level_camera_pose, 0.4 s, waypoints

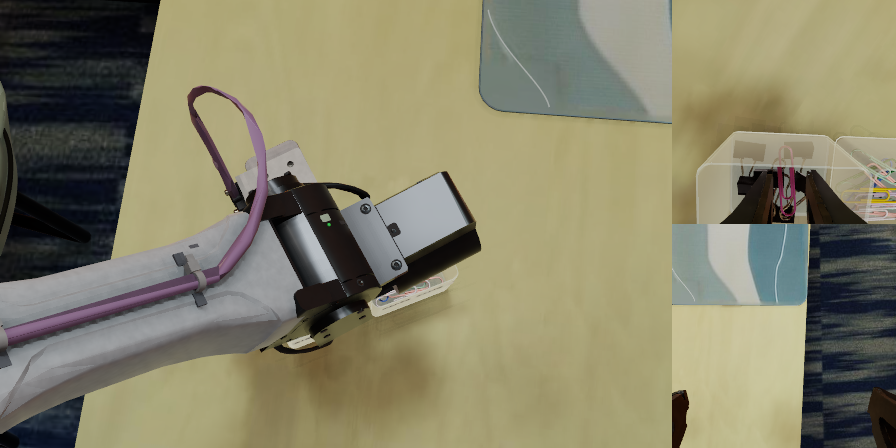R 359 484 197, 4 88 48, 100 -1 -6, 90. L -19 741 170, -5 96 27, 90 -7 43, 17. Camera 789, 0 96 27, 100 0 0
R590621299504588548600499494090 L495685293495596527590493543017

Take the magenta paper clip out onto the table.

L495691292492596526591496541016
